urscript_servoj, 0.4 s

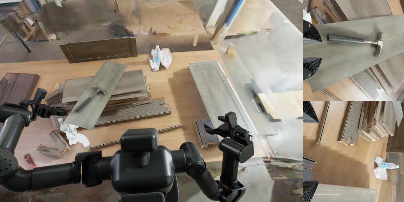R joints 27 -26 -74 -152 -8 74 86, 267 -437 334, 73 32 -60, 41 -91 0, 105. L joints -26 118 -27 -98 78 34 -56, 402 491 384, 40 -43 -81, -61 -78 11, 30. Camera -175 -42 1289, 55 -3 -83, -8 -100 -2
servoj([0.4781, -0.4568, -1.2857, -2.6469, -0.1404, 1.2891, 1.5072]) # right
rq_move(0) # right
servoj([-0.4565, 2.0668, -0.4771, -1.7182, 1.3538, 0.5980, -0.9794]) # left
rq_move(182) # left

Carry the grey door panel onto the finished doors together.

servoj([-0.7077, 2.1761, -0.8977, -1.8521, 1.5306, 0.4855, -0.8988]) # left
rq_move(183) # left
